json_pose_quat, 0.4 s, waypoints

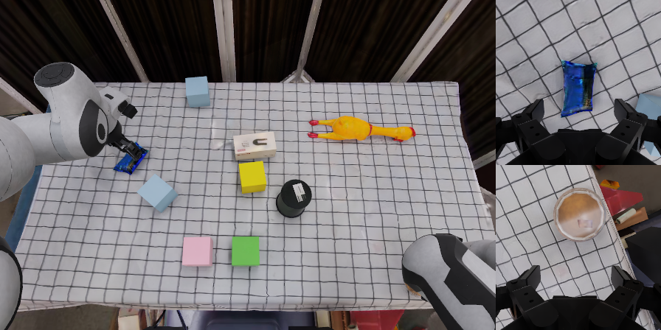R 250 -436 134, 3 -1 -100, -91 41 -3, 85. L 572 324 85, 0 0 -100, -50 -87 0, 85. Camera 223 -22 838, 37 -1 -93, 0 -100 1
{"right": {"position": [0.250, -0.436, 0.134], "rotation": [0.011, -0.543, 0.839, -0.012], "gripper": 0.085}, "left": {"position": [0.572, 0.324, 0.085], "rotation": [0.002, -0.966, 0.257, 0.000], "gripper": 0.085}}

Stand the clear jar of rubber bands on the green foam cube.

{"right": {"position": [0.240, -0.462, 0.093], "rotation": [0.001, -0.502, 0.865, 0.002]}, "left": {"position": [0.571, 0.324, 0.085], "rotation": [0.001, -0.966, 0.260, 0.002]}}
